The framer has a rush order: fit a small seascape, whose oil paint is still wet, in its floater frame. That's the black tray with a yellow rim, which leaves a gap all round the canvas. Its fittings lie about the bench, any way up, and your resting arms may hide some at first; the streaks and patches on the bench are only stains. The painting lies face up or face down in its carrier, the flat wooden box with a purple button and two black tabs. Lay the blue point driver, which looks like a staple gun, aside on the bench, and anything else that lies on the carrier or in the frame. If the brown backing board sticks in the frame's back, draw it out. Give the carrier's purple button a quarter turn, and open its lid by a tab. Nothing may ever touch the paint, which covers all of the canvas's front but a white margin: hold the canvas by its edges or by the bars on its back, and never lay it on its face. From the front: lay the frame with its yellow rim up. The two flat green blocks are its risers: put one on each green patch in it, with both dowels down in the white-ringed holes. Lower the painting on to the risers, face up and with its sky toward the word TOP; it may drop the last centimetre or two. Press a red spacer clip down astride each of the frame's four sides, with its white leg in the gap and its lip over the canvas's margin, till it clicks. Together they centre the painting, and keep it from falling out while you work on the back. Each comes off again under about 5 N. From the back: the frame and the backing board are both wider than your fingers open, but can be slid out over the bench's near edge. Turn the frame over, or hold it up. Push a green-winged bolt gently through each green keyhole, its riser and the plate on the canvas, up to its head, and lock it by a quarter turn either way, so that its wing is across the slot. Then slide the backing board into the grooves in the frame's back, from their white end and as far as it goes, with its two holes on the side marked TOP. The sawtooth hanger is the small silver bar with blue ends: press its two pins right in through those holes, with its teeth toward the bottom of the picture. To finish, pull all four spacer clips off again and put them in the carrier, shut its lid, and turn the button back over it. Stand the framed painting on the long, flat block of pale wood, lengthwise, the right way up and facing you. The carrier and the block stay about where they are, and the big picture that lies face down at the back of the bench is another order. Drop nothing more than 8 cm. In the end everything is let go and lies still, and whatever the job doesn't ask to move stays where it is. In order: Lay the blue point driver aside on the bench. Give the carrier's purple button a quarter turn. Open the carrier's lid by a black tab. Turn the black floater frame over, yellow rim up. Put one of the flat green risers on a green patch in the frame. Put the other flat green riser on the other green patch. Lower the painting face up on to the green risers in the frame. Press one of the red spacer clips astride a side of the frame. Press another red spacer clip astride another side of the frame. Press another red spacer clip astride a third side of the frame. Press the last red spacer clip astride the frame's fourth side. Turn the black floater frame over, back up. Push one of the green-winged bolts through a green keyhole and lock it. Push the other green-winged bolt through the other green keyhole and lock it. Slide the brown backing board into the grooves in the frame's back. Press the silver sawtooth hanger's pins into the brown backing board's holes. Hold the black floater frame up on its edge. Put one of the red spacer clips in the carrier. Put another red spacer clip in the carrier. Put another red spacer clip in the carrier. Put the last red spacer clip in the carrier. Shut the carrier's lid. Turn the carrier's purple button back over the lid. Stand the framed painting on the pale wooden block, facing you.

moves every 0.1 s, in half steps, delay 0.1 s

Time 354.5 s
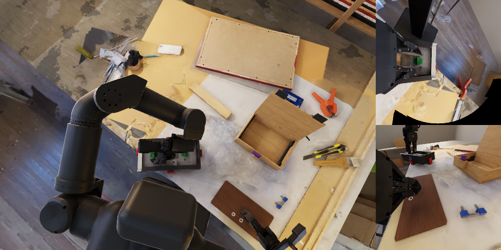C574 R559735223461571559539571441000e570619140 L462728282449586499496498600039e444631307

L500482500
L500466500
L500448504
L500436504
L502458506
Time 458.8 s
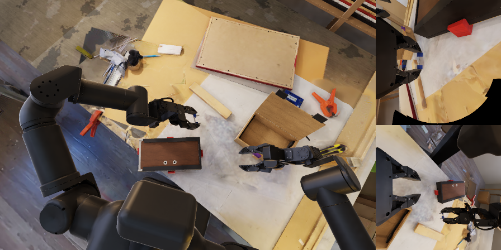C574 R552707276438578503505500600047e602643187 L512727324563577509477508597059e404629307

L491426481479482521490
L489436481479480519490
L487444479479480519490
L482460473477480521490
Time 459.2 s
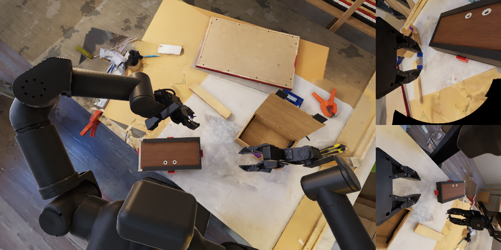C574 R552707276438578503505500600047e602643187 L508715317549587501460521589059e407618305

L482466473479480521490
L478478469479480521490
L476488466479480519490
L472496464477480521490
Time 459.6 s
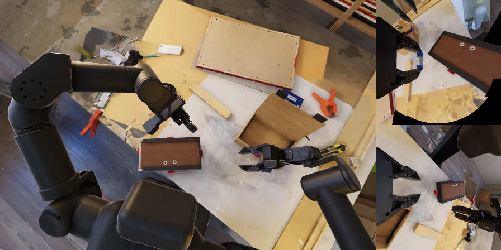C574 R552707276438578503505500600047e602643187 L504710310536593492444529578059e412612303

L470498462475480521490
L472500462477480521490
L470502462477480523490
L470500460477480523490
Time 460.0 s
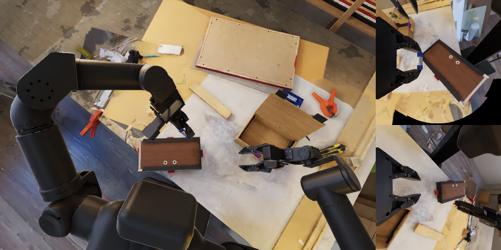C574 R552707276438578503505500600047e602643187 L498710300523595478428532562059e416610302

L470500460477480521490
L470502460477480521490
L470502460477480523490
L470502460475480523490
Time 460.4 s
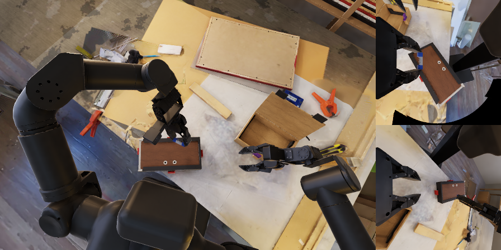C574 R552707276438578503505500600047e602643187 L492710291513592464415529544059e419609302

L470502462475478521490
L472506464477478521490
L474508464477480523490
L476510466475480523490
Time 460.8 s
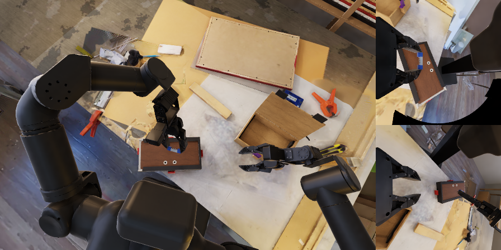C574 R552707276438578503505500600047e602643187 L487710283506586449406522525059e421610302

L478514471475480521490
L487510483485488513490
L489510487487490511490
L491508485485488513490
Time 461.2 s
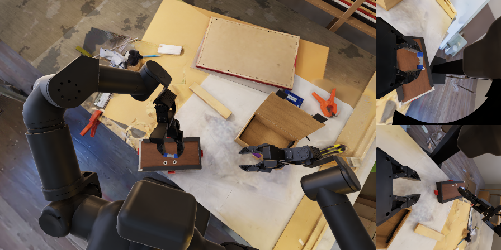C574 R552707276438578503505500600047e602643187 L484712279503579439402515513059e422612304

L489512485485488513490
L494508492492492508490e492516508
L494506494494494508490e490516507
L497502490490492507490
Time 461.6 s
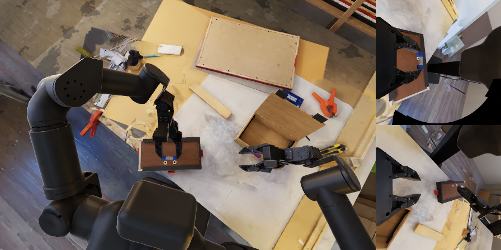C574 R552707276438578503505500600047e602643187 L482714276502574432400507505059e422615305

L495504490490492507490
L494506494492492508490
L494506494492492508490
L494506494492494506490
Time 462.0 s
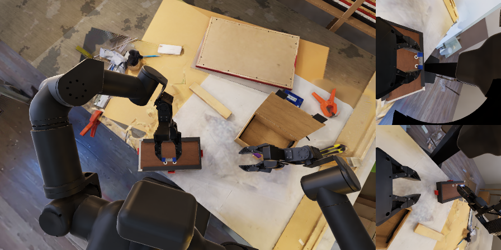C574 R552707276438578503505500600047e602643187 L481714274502569427400502499059e422618306

L496504498496496502490
hold
hold
hold
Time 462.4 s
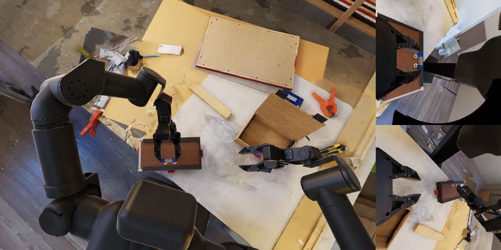C574 R552707276438578503505500600047e602643187 L481715274503567426400501497059e421619307

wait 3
L502504500
L502508500
L502512500
L502510498
L502510498
L502510500
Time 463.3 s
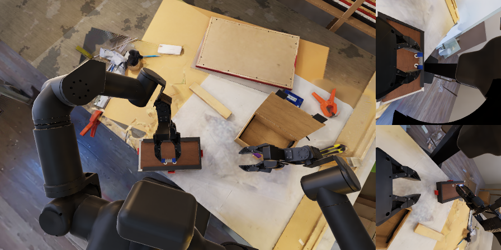C574 R552707276438578503505500600047e602643187 L481717274503567426400501497059e422620307

L502512500
L504510498
L504510498
L502510500
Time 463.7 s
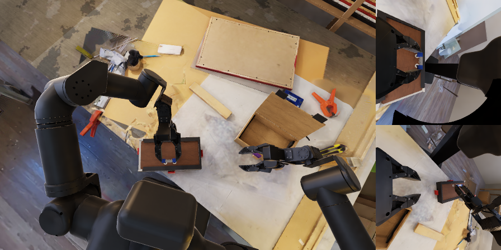C574 R552707276438578503505500600047e602643187 L481719274503567426400501497059e422622308

L502512500
L502508498
L502508498e494512504
L502508498e494512504
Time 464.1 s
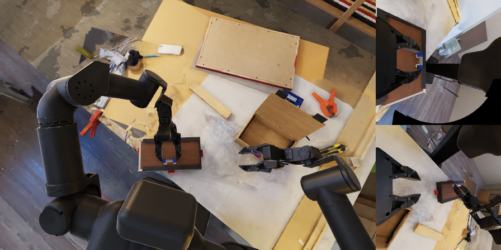C574 R552707276438578503505500600047e602643187 L481721274502568426400501497059e423623308

L502508498
L502508500
L502508500
L502508500
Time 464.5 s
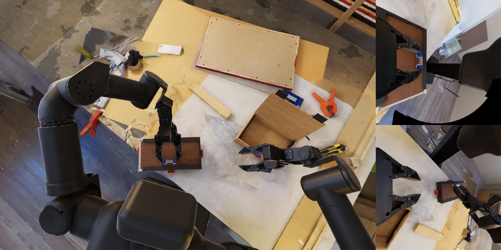C574 R552707276438578503505500600047e602643187 L481722274503567426400501497059e422625309

L502508500
L500508500
L500510500
L502510500
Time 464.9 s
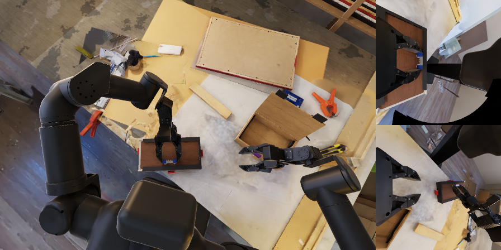C574 R552707276438578503505500600047e602643187 L481724274503567426400501497059e422626309

L502510500
L502510500
L500500500
hold
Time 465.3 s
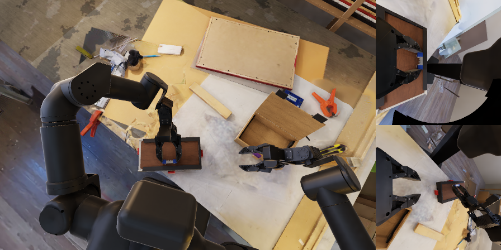C574 R552707276438578503505500600047e602643187 L481724274503567426400501497059e423626309

hold
hold
hold
L500502500500500500514
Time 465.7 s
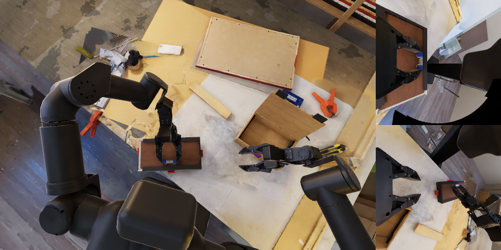C574 R552707276438578503505500600047e602643187 L481724274503567426400501497059e423626309

L500502500500500500514
L500500500500500500511
L500500500498500500505
hold
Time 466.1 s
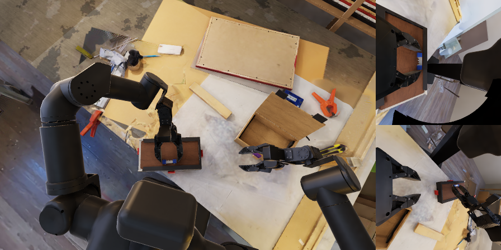C574 R552707276438578503505500600047e602643187 L481724274503567426400501497071e423626309

hold
hold
L500480498506500500500
L500462498512500501500
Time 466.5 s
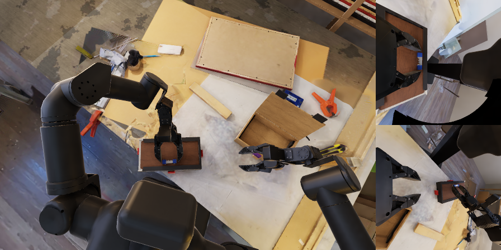C574 R552707276438578503505500600047e602643187 L481724274503567426400501497071e422625308

L502470498524502499467
L502488496534500500467
L498494492536502502475
L496496492536502502491e496432462
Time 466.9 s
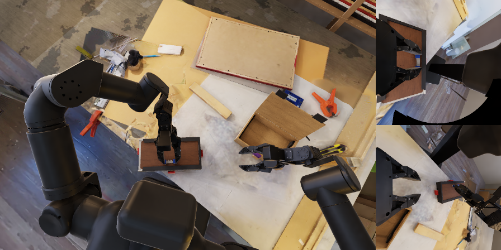C574 R552707276438578503505500600047e602643187 L482720273503582443400501497041e422610302

L496496492536502502500e496438462
L501494490536502502500
L500496492536502502500
L498496492536502502500e511450457
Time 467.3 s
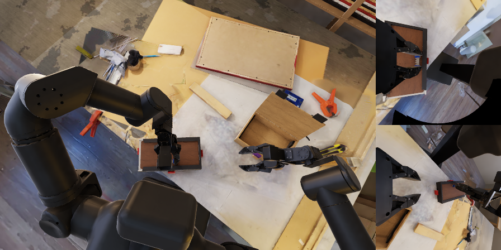C574 R552707276438578503505500600047e602643187 L482720272501594466400500496039e423598294

L496496494520504501500e501476478
L500496492
L500500500
hold
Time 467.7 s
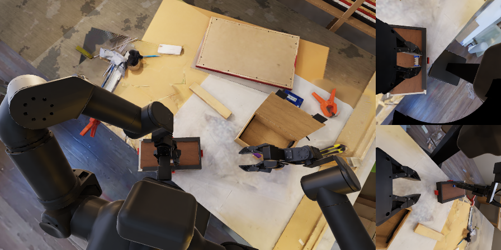C574 R552707276438578503505500600047e602643187 L481720272500597474400500498039e424594291

hold
L500504500
L500508500
L500508498
L500506500e487518515
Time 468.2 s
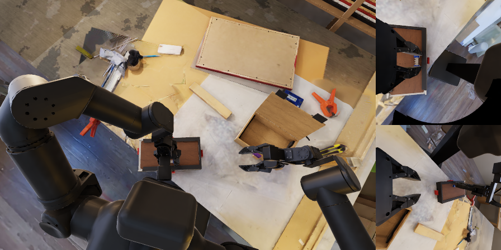C574 R552707276438578503505500600047e602643187 L481720272501597474400500498039e424594291

L500506500e483520519
L502506496
L500506496
L500506498
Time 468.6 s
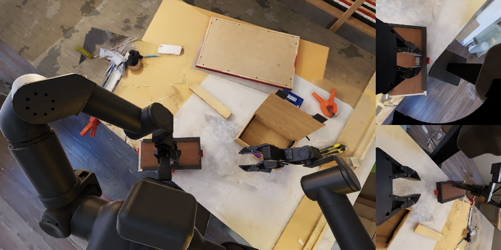C574 R552707276438578503505500600047e602643187 L481722272500597475400500498039e422597293

L500506498e489514511
L500500500
hold
hold
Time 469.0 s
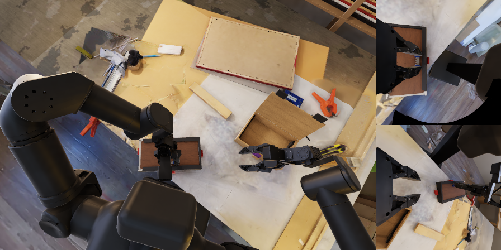C574 R552707276438578503505500600047e602643187 L482722272500597474400500498039e421598294

hold
L496468500
L492436500496498500500
L474438496486492497535
L450456495476486497535
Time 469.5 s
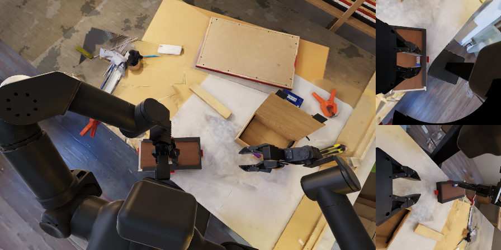C574 R552707276438578503505500600047e602643187 L479714271500596471400499497044e414596292

L454476495478488497526e414528501
L452490495485490491509e404536492
L438496490487488487500
L443496489487488487500
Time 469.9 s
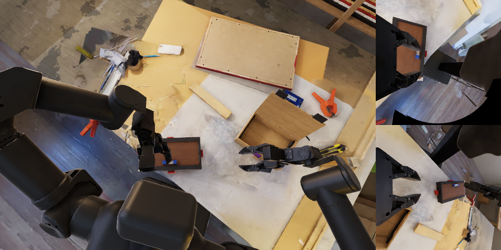C574 R552707276438578503505500600047e602643187 L467709270509590458401504488073e391603289

L458496491495490478500
L464498496504490468500
L470496492508490464500
L476496493510490463500e394572397
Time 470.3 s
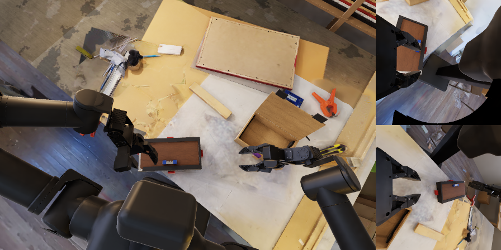C574 R552707276438578503505500600047e602643187 L459709269526588459404520482073e370613279

L482494495510490463500e444506404
L482494499512490463500
L476500501512490467500
L476504501512492469500
